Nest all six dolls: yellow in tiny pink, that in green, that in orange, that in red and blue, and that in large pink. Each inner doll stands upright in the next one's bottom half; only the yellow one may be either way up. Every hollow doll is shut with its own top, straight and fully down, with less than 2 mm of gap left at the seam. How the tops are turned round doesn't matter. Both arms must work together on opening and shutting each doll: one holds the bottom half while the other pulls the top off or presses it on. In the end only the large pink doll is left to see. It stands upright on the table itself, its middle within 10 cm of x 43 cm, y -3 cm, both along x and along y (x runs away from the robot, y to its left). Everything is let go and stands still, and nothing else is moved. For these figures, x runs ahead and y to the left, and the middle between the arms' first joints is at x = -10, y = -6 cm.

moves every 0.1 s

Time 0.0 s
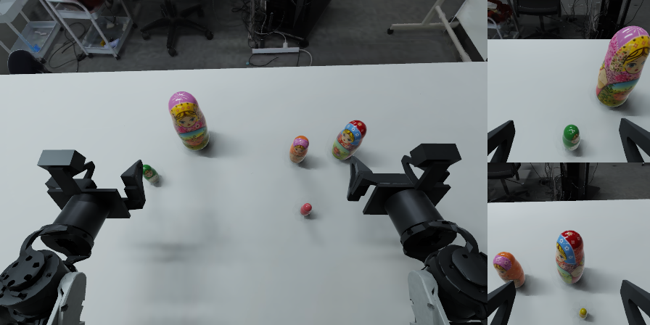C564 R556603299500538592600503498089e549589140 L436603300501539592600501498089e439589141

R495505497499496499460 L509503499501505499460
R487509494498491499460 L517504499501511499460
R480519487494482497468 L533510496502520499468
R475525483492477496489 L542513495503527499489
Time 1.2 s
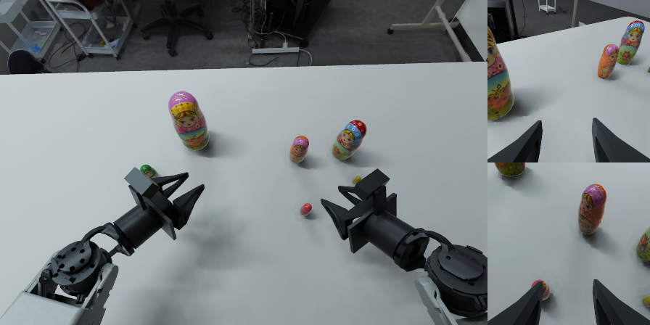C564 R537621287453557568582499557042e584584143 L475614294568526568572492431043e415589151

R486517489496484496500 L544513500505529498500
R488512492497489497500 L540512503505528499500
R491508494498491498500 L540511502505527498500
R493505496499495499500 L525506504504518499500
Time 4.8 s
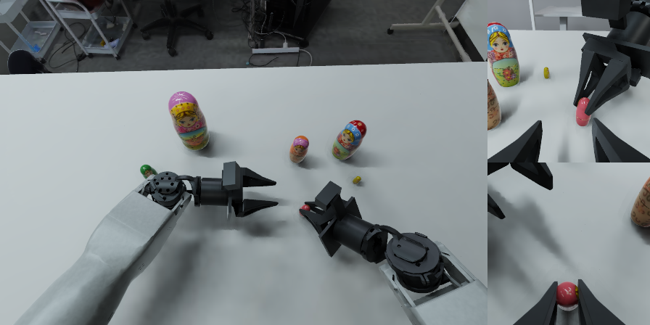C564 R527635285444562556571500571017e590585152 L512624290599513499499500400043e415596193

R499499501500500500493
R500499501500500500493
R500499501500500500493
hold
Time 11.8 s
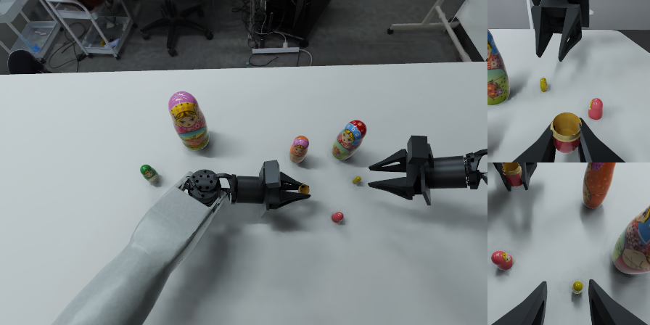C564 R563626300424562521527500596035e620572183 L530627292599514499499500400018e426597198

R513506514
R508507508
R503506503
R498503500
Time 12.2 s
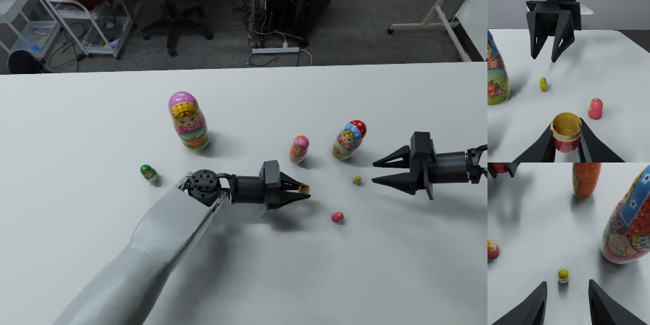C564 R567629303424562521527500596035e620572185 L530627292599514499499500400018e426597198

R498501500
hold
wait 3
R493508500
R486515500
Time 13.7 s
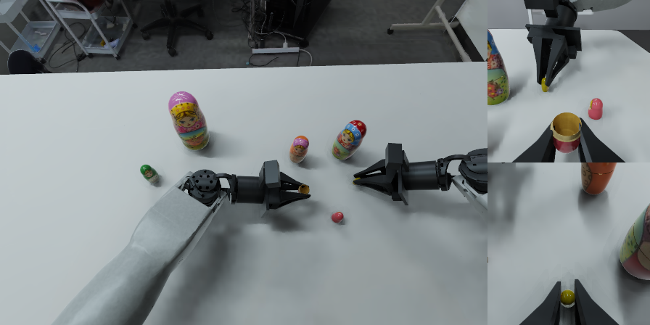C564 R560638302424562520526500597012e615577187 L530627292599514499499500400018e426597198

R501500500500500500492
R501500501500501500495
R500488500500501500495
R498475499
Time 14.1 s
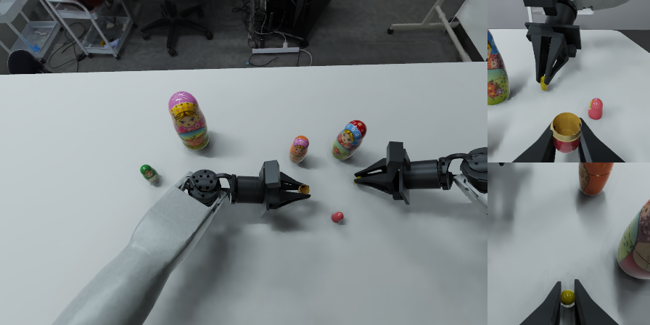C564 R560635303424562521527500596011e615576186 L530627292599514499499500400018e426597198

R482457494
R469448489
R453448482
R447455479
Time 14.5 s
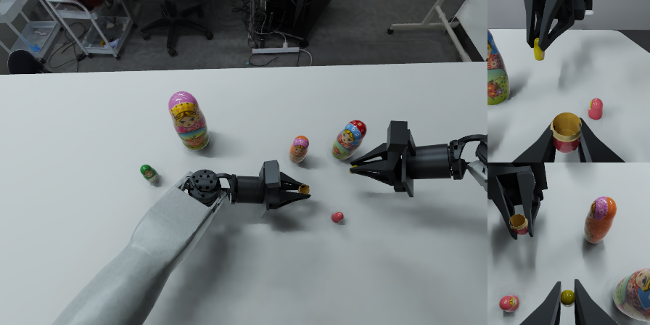C564 R550617301425562523528499596011e618574184 L530627292599514499499500400018e426597198

R445460477
R445461479
R455480484
R464499488
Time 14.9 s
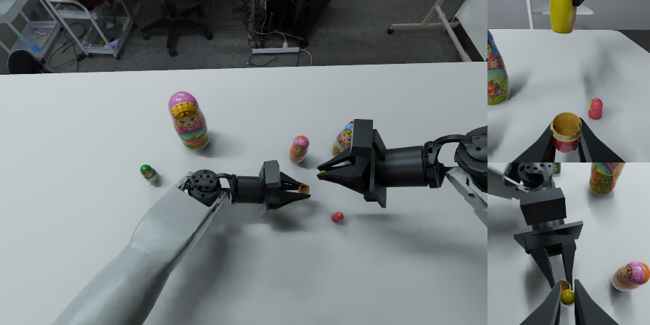C564 R528604292424561522526499596011e614577182 L530627292599514499499500400018e426597198

R482515495
R493518498
R501516500
R503510502
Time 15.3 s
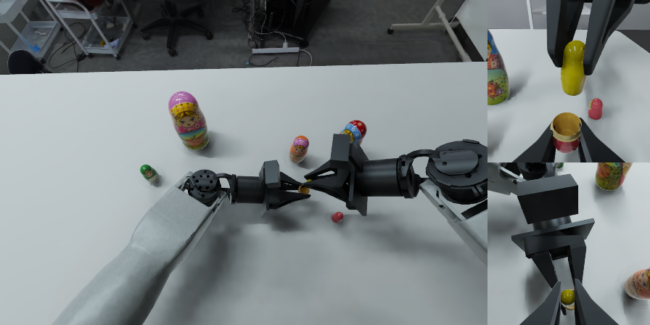C564 R524611291424562521527500596011e611579181 L530627292599514499499500400018e426597198

R499506499
R497506499
R498504500
R499502500
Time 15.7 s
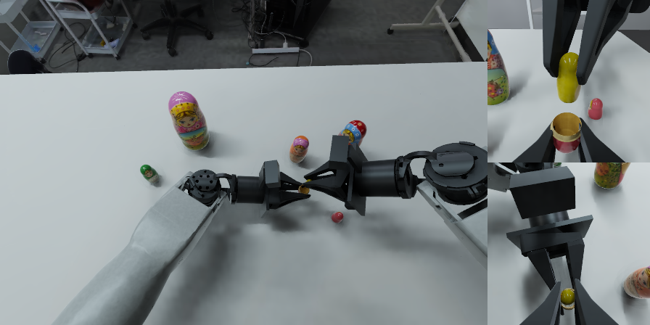C564 R525612292424562522527499596011e611580181 L530627292599514499499500400018e426597198

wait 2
R498502500
R497503501
R498507501
R500508501
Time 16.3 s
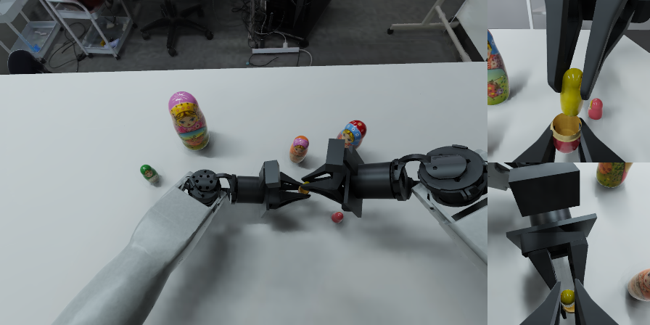C564 R524614292424562521527500596011e610580181 L530627292599514499499500400018e426597198

R501509502
R500508501
R499511500
R499513500
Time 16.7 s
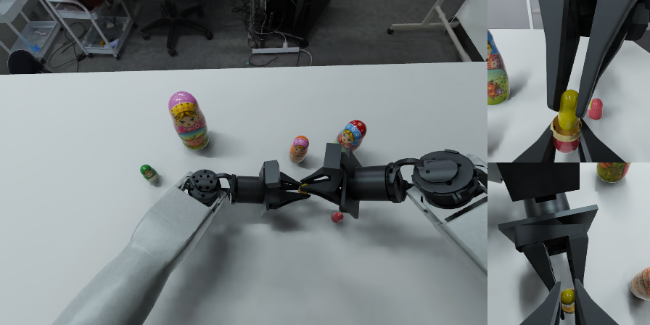C564 R524618292424562522527499596011e609581181 L530627292599514499499500400018e426597198

R500512500
R500508500
R500503500
hold
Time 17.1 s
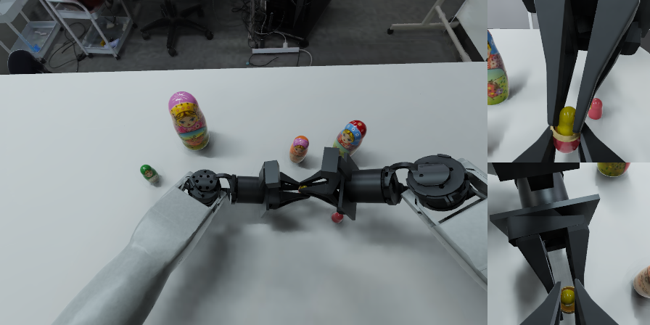C564 R524621292424562522527500596011e608581181 L530628292599514499499500400018e426597198

hold
hold
R500500500500500500514
R500500500500500500509
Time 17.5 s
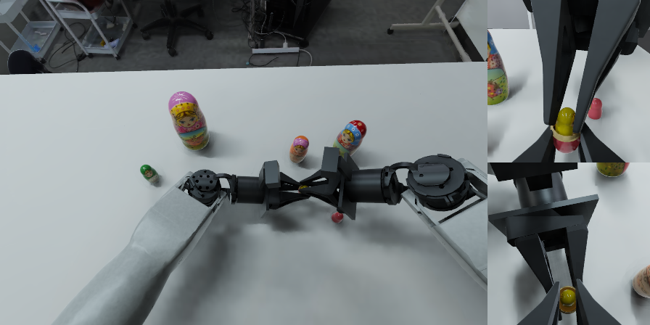C564 R524621292425562522528499596017e609581181 L530628292599514498498500400018e426597198

R500489499499499500529
R499478498499499500522
R517485489499499500513 L500500503
R538498485
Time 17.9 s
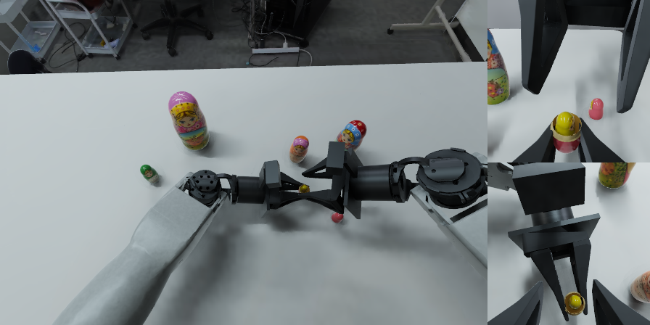C564 R526615291423560521526499596042e611579179 L530628292599514499499500400018e427597198

R553522480
R550536476
R538534479
R530527482
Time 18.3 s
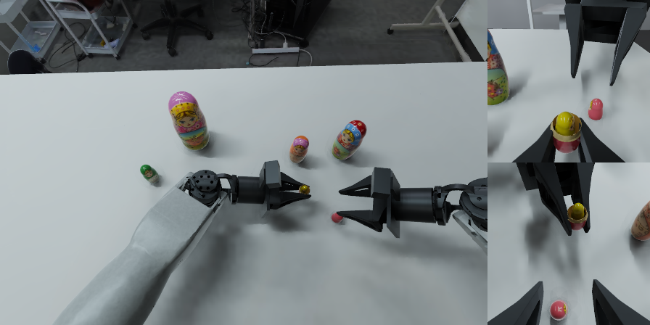C564 R544626283425562521527500596042e618573170 L530628292599514499499500400018e427597198

R523518488
R518512493
R513506498
R509504498
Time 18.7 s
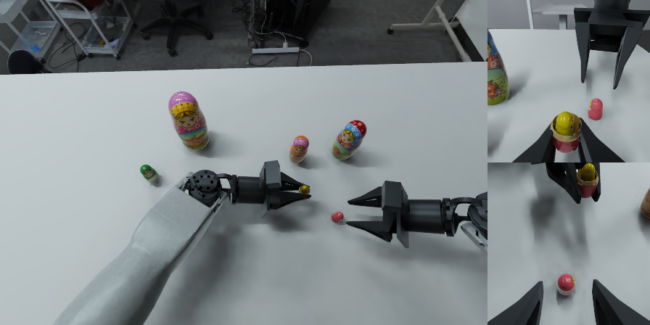C564 R549630281425562521527500596042e620571168 L530628292599514499499500400018e427597198

R505502498
R503501499
hold
hold
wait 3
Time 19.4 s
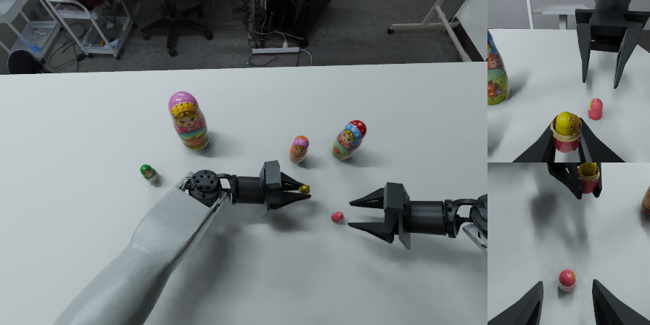C564 R550631280425562521527500596042e620571167 L530628292599514499499500400018e427597198

hold
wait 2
R493508502
R486516504
R485519505
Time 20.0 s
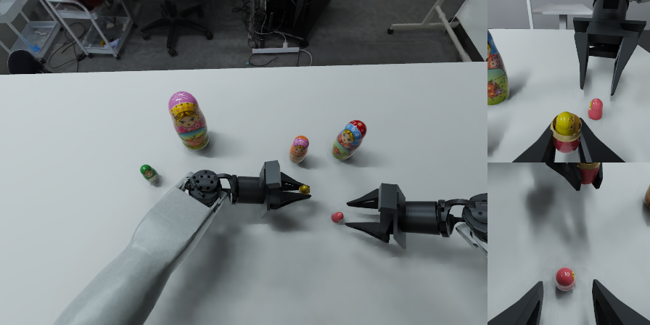C564 R549635281425563520527500596042e619572168 L530628292599514499499500400018e427597198

R485517504
R492512504501500501492
R496507504501500501492
R497502503501500500485
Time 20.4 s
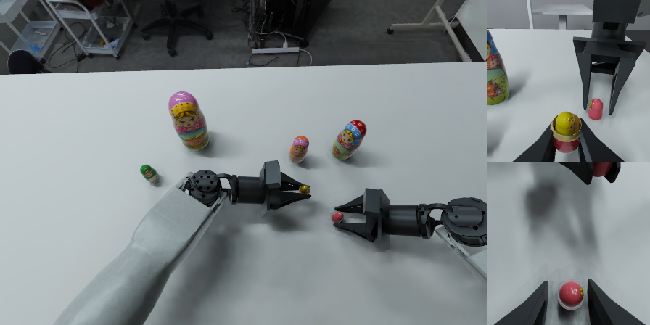C564 R545639281424562520526501597034e615575169 L530628292599514499499500400018e427597198

R498500502500500500485
R498499502500500500485
R498499502501500500487
R498499501501500500488
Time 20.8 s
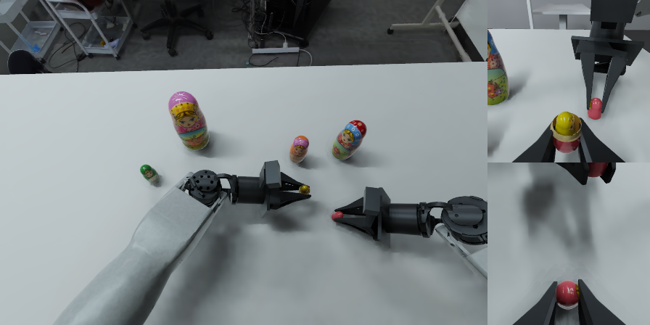C564 R546639282424562520526500597017e615575170 L530628292599514499499500400018e427597198

R498500500500500500489
R498500500500500500493
R499500500500500500493
R499500501500500500493
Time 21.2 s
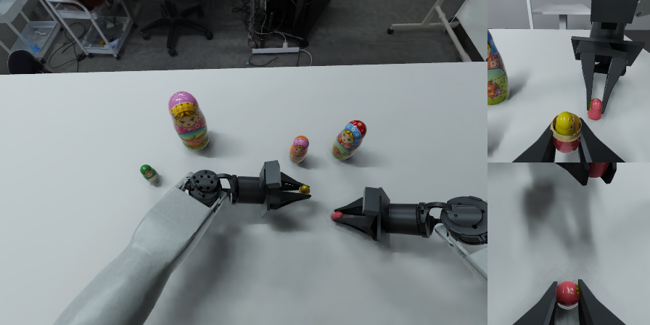C564 R545639282424562520526500597017e615575170 L530628292599514499499500400018e427597198

R500500501
R499487501
R498475501
R483456507
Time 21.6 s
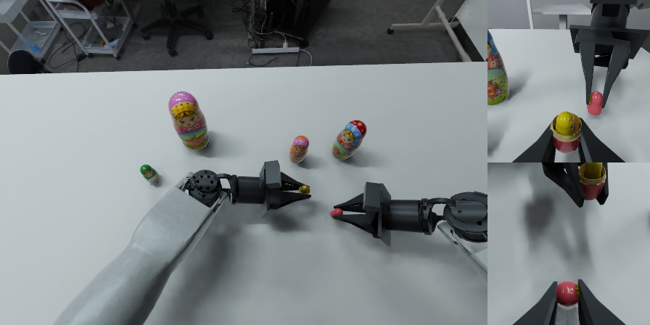C564 R544633283425562521527500596017e615575171 L530628292599514499499500400018e427597198

R473446513
R462442518
R460442521
R464460518
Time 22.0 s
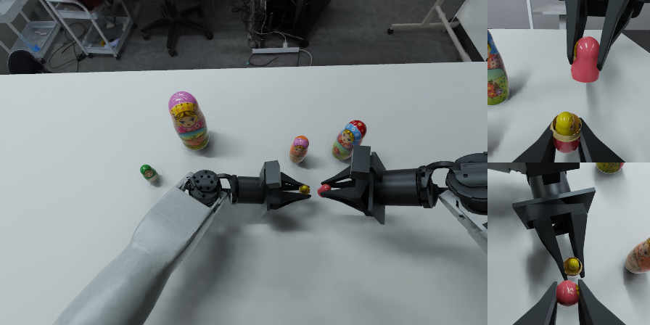C564 R531612289425563521527500596017e615577177 L530628292599514499499500400018e427597198

R470475515
R484499509
R495513503
R501517500
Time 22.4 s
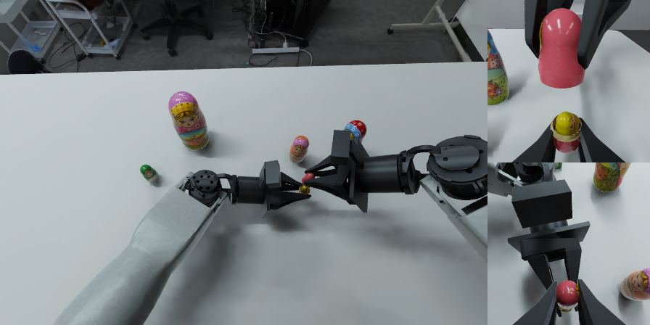C564 R524610293424562521526499596017e611579182 L530628292599514499499500400018e427597198

R501513499
R499508499
R498507499
R498506499
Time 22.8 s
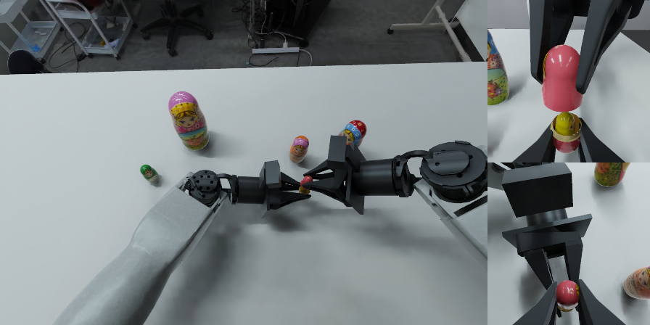C564 R524614292425562521526499596017e610580182 L530628292599514499499500400018e427597198

R499504499
R500501500
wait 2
R502503498
R503505496
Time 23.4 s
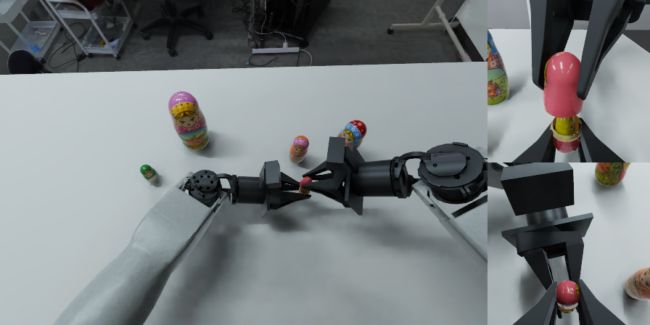C564 R524614292424562521526499596017e610580182 L530628292599514499499500400018e427597198

R503510496
R502513498
R502513500
R500512499
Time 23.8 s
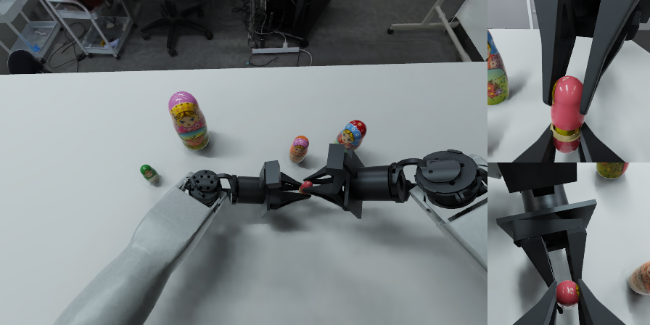C564 R525618292425562521527499596017e610580181 L530628292599514499499500400018e427597198

R499509499
R500508499
R501509499
R501510498499500500490
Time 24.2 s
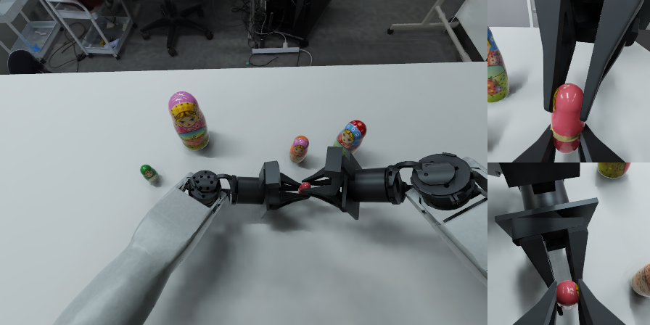C564 R525620292424561521526499597017e609581181 L530628292599514499499499400018e427597198

R501509498 L501498500
R500507497 L501498500
R501506497 L501498499
R501506497 L501498499
R500506497 L501497500
R500506497 L501497500
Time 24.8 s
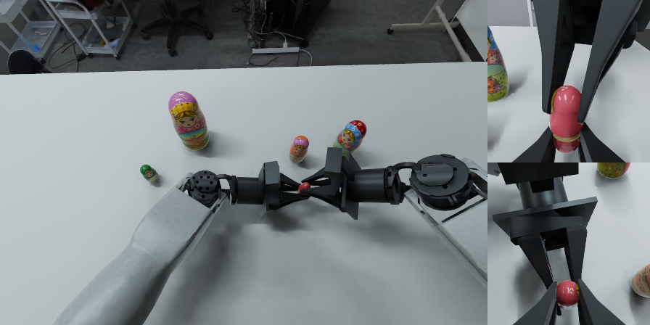C564 R525621292424561521526499597017e609581180 L529629292599515499499499400018e426597198

R501505497 L501498500
R501505498 L501498500
R501504498 L501497501
R501503499 L501498501
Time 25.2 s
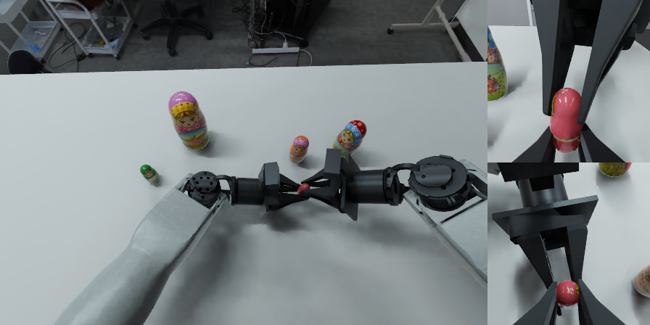C564 R525621292424561521526499597017e609581180 L529629291599515499499499400018e426597198

R501502499 L501498501
R501502499 L501498501
R501502499 L501498501
L501498501
L500498501
R501498501 L500498501
R501495501
R501494501 L500499501500500499526
R500493502 L500500501500500500526
R499494501 L488498501500499500517
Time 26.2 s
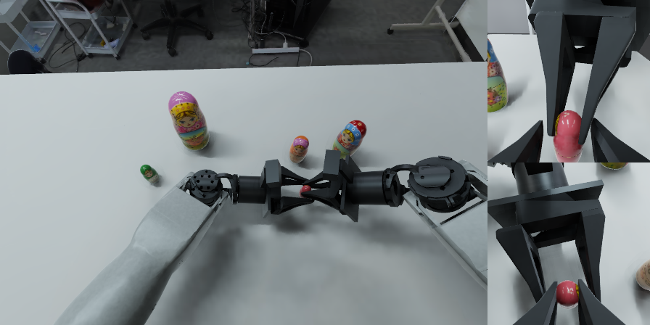C564 R526623291425563521527500596017e609581180 L531625291599511498498500400042e426597198

R497489502 L472504500499499503500
R486491505 L456489499
R475492508 L444480499499499503500
R451492515502499503490 L432490497499500504500
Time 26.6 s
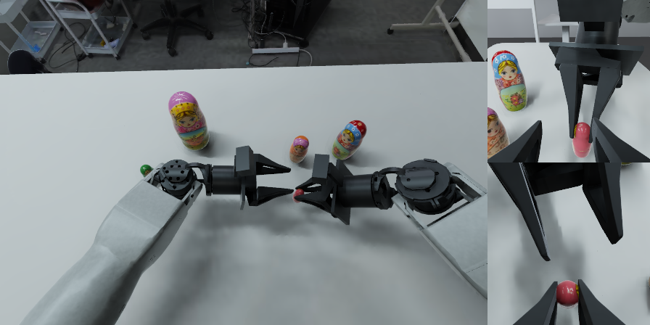C564 R520626290426565519526502596017e605583182 L516614294600509500500502400043e417596195

R434488523503500503490 L426506493498501504500
R427486526504500504490 L425515492497500504500
R430487526504500504490 L426514492497500504500
R449499523503500503490 L439512493498500504500
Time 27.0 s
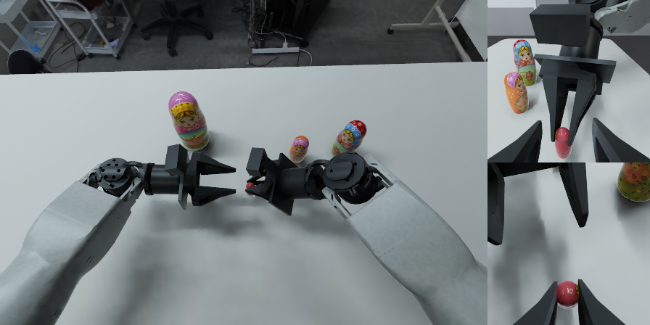C564 R497628295426565519526501597017e591591191 L491613294599510500500501400043e403592192

R464507519502500503490 L448512495498500504500
R482509513502500503490 L462511494498501503500
R493508510502501503490 L471511494498500502500
R497501508502500503490 L482512494498500502500
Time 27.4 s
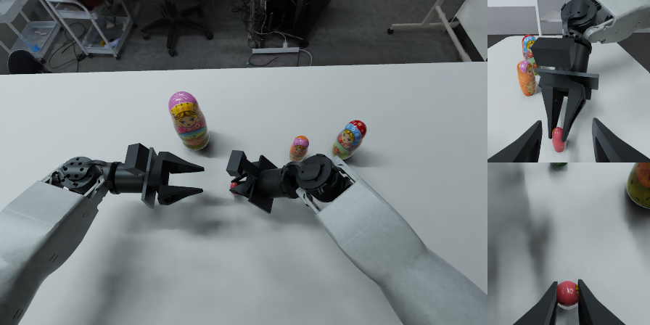C564 R488635299425564519526501597017e583593194 L475613294599511500500502400043e395588190

R498497507502500502490 L487513493497500503500
R500496508502501501515 L491512495497500503500
R502496507502501501515 L493512496498500503500
R502495507502501501511 L495511496
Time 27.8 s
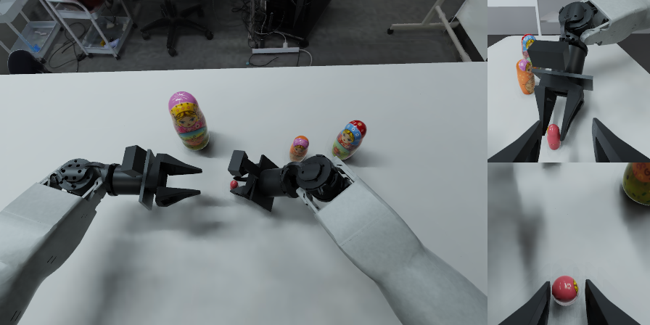C564 R489637300426564520527501596030e582594195 L474613294599511500500501400043e395588190

R499490505501500503500 L495511496498500502500
R498487506502500503500 L495511496498500502500
R498487506502500503500 L495511496498500502500
R498491504 L496509496
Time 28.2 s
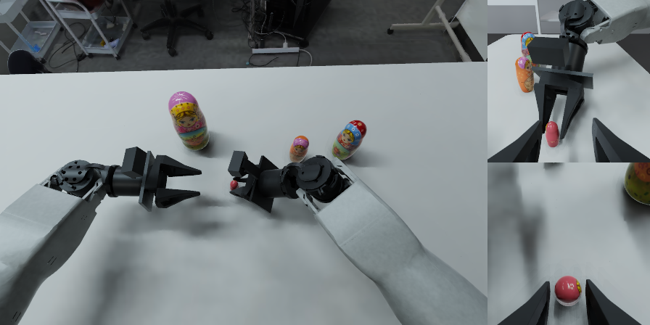C564 R488637299425564520527501596030e582594194 L474614293599511500500500400043e394588189

R498494503 L497506497
R499496502 L498503499
R499497502
R500498501
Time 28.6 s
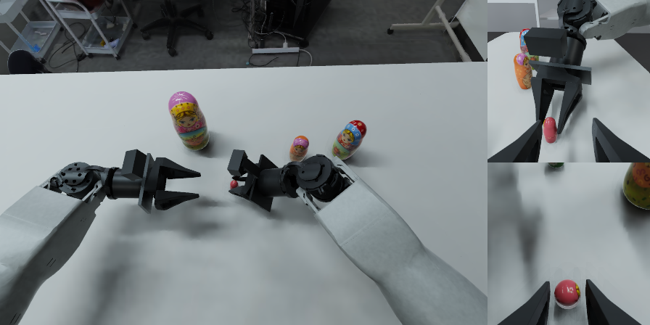C564 R488636300425563520527501596030e582594195 L473615293599512500500500400043e394588189

hold
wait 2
R500490500 L492495503500500506509
R500480500 L484491507500500511509
R504470495503504506521 L460491516500500515505
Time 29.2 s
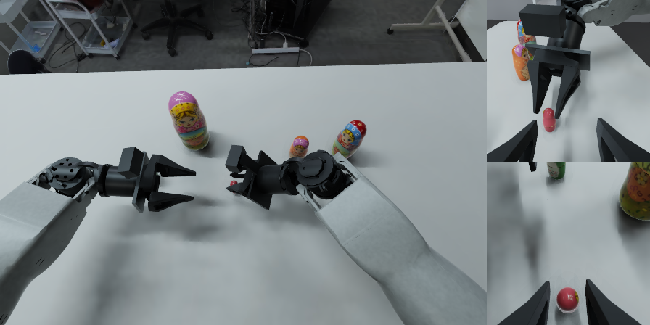C564 R487629300423560522527500596035e583593193 L469615293598521499499499400051e390586190

R507478494504505507521 L467494515501500509500
R510482486504507509512 L456496521501500511500
R506492484502505507500 L472498513500500507500
R508497477502505508500 L464499516500500511500
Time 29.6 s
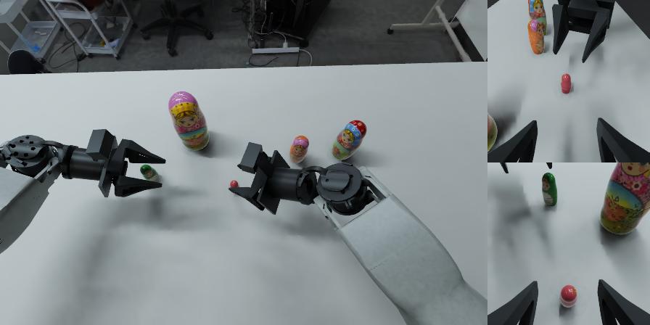C564 R490621297419549532536498593051e584593182 L454614299594535499499499400051e381580195

R515502476503506508500 L475499511500500508500
R522506472503507509500 L462499518501500512500
R519509467502506508500 L473498513501500508500
R519510467502506509500 L471503514501499509500
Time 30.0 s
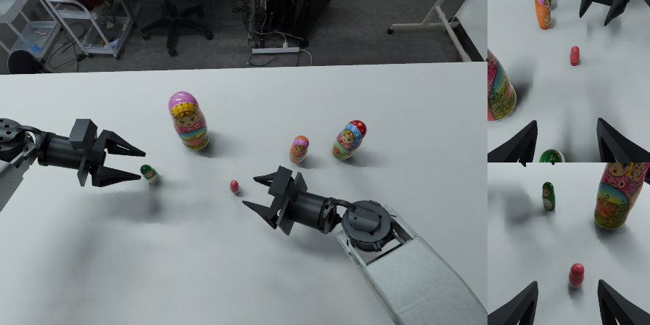C564 R498621289417536543545497589051e585591166 L441615304588547499499500400051e376576199

R515507473502505507500 L484502508500499505500
R517510471502506508500 L479507510500500508500
R515507478502505506500 L488505506500501506500
R516507477502505506500 L489508507500500507500
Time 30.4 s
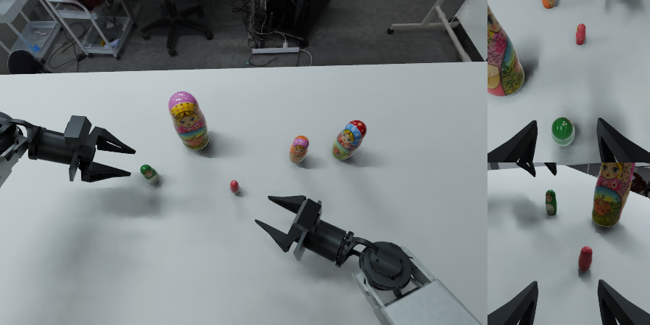C564 R504622281417525550551498586051e586587154 L436618307584554499499500400051e374574201

R516508474503505507500 L492512505500500507500
R514506477502505507500 L495512504500500506500
R512509480500504505500 L499508503
R507506487500502503500 L501502502
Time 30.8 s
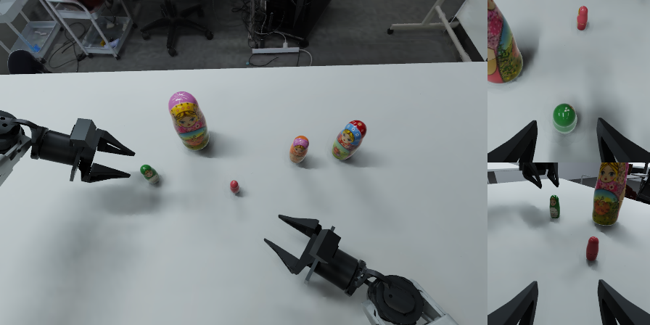C564 R508623273418516555556499583051e586583144 L434621307580560498498499400051e374573202

R504503494501502502500 L501500502
R502503497 L501499502
R501503498 L501499502
R501503498 L501499502
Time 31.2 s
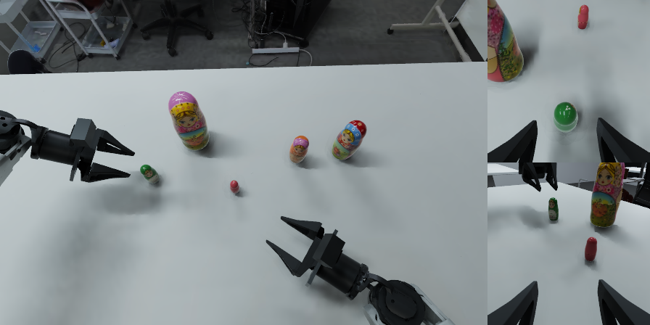C564 R509623272419514557557499582051e585583142 L433622308580560499499499400051e374573202

R501503499
R501502499
R500502499
hold
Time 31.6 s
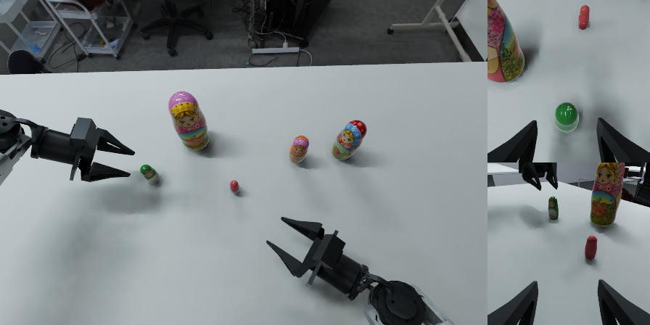C564 R509624272419514557557499582051e585583142 L433622308580560499499499400051e374573203

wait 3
L509508500
L518516500
L518522499
L517522499
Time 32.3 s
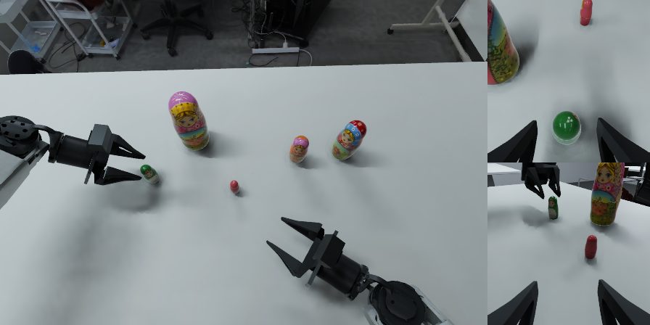C564 R510624272419514557557499582051e585583142 L438628308580561499499499400051e377575203

L508516500500500500492
L504508501500500501492
L502502501501500500485
L499499502501500500485
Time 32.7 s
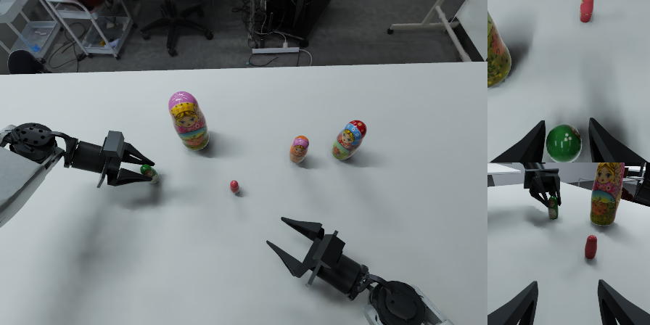C564 R510624272419514557557499582051e585583142 L441632307580560498499499400037e379577204

L499499501500500500485
L499500500500500500485
L500500500500500500485
L500500500500500500486
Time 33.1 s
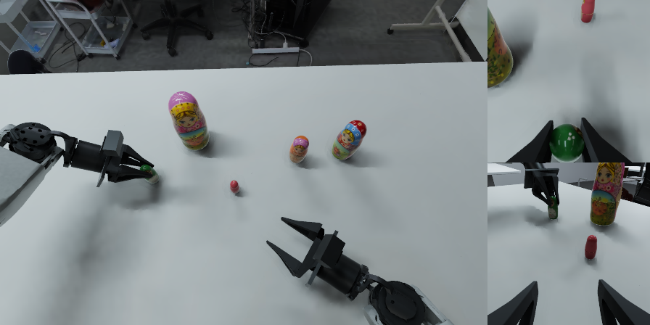C564 R510624272419514557557499582051e585583142 L441632308580560499499499400023e379577204

L500500500500500500486
L500500500500500500492
L501488499500500500492
L502477499500499500492
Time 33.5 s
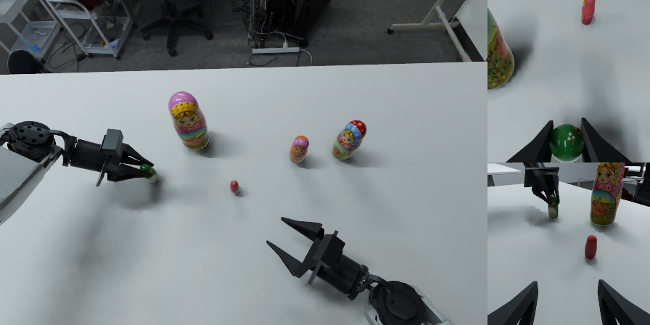C564 R510624272419514557557499582051e585583142 L441631308580560499499499400023e379577204

L522470490
L541470480500498500490
L560484467499498500490
L568496462
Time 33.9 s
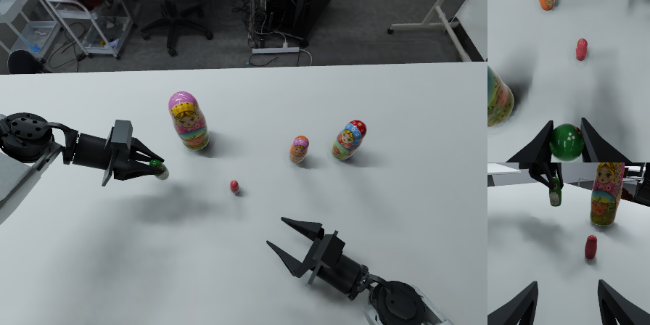C564 R510624272419514557557499582051e585583142 L456618302578562503503501400023e378577198

L570501461499499499490
L567498465
R496501503 L563496468499498498490
R491501506 L560495471
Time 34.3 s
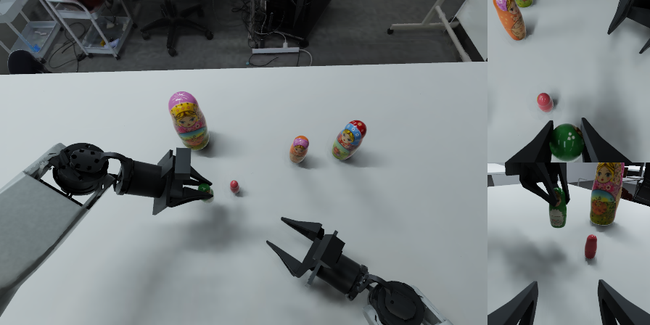C564 R509624272419514557558499582051e585583142 L479618290579562504505500400023e385583192

R489502509 L551496475500498499490
R487500511 L543497478
R490500510 L530498485
R494500508 L522498489
